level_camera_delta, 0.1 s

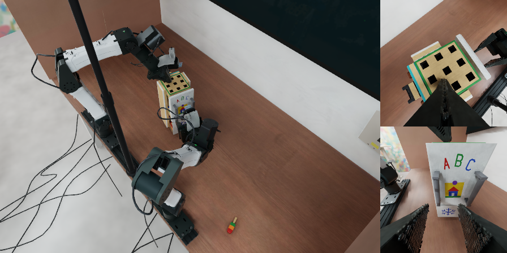R -24 884 672, -44 25 86, 89 0 46, 54. L -86 783 806, 56 82 -3, -6 1 -100, 0. Camera 1070, 0 81 59, 100 0 0

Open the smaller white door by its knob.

R515535501497499502498 L493529502497498512500
